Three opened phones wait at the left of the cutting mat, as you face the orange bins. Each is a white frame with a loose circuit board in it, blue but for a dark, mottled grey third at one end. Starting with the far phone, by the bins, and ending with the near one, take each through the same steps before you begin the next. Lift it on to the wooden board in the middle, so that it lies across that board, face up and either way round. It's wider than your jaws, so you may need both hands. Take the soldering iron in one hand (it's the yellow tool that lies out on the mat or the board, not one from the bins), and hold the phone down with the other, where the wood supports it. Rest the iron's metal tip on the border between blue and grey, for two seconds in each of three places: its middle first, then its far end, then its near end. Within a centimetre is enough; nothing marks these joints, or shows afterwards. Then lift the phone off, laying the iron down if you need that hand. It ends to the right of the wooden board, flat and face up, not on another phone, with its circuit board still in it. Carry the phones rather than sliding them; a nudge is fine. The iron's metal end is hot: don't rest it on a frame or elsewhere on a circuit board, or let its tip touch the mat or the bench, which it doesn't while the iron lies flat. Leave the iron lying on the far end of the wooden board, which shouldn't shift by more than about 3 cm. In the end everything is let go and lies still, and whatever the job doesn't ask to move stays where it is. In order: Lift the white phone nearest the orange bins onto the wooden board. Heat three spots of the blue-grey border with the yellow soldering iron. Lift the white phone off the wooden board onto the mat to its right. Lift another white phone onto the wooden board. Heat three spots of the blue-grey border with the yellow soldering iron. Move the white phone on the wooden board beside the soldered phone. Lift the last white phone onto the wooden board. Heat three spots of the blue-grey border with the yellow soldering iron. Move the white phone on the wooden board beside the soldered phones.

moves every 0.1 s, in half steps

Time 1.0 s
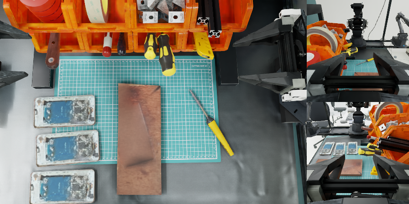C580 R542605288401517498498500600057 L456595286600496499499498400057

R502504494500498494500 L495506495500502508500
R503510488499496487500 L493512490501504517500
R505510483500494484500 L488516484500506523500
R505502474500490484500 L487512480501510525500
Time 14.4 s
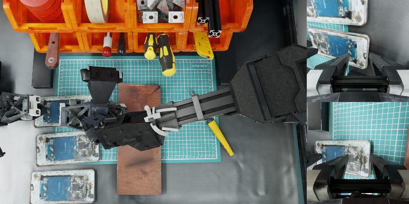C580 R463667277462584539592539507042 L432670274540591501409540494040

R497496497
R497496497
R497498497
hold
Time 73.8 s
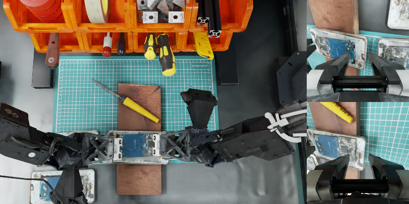C580 R515664250459591500591541499038 L480664250542591498409542502038

R478504504 L516498502
R482504505 L513500506
R483504508 L511500505
R485506508 L509498505
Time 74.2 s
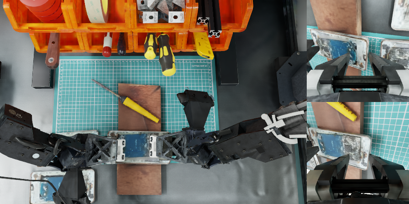C580 R514663249459591500591541500039 L482664249542591498409542502039

R486506506 L507500504
R487506509 L507500506
R488504507 L509498507
R488504507 L509498507
R487504509 L509498507
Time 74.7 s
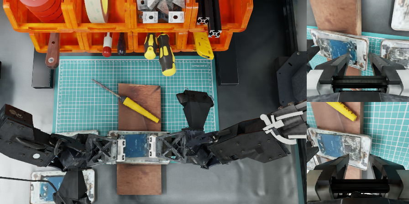C580 R514664249459591500591541500039 L482664249542591498409542502039

R487504509 L507498506
R489506509 L509498507
R487502509 L509498507
R489504509 L507498506
R494474513 L514472510
R500444515 L521444512
R526446526 L547444524499496498500
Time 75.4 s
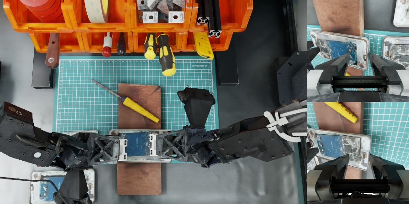C580 R515660250461592501592539500039 L483661250540592499409540503039

R547462534 L569456534497494495500
R556482536 L578470540497494495500
R560492539499498504500 L581480543497494495500
R563494542 L583482544497496495500
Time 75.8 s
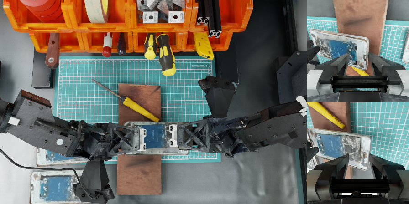C580 R526657256460592500592540501039 L494657256541591499409541502039

R561496542 L582482542
R562498544 L581484543499496496500
R564502545 L585484545499496496500
R561502542 L581484543497496495500
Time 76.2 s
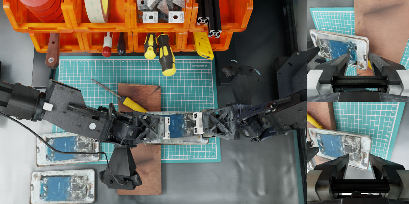C580 R539657262460592500592540502039 L507657262540592499408540501039

R561506542499500502500 L581484543497496495500
R565508543 L583486544497496495500
R561508540 L581486543499496496500
R564514539 L583488544500496494500
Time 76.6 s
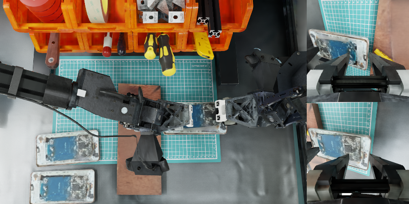C580 R551658269459591499591541502039 L519658268539592500408539500039

R560518538 L582490542498496493500
R555518534 L574492539498498493500
R537526525 L555502532500498494500
R522528517 L540506521500498492500
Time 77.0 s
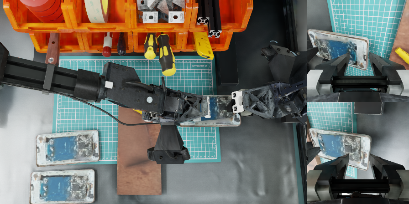C580 R560661273459591499591541502039 L528662272539592500408539499039

R511528511 L531506517500498492500
R510528509501498498500 L529500516498500491500
R509524507 L527494516498500491500
R507522506 L523492513498500491500
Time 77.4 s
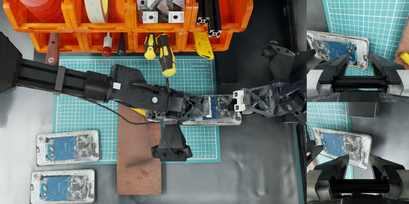C580 R561664274458591498591542503039 L530667273538592500408538499039

R505522505 L520490512498498491500
R501522504 L520492512498498491500
R503522505 L520488512501500490500
R503520505 L520488512501498490500
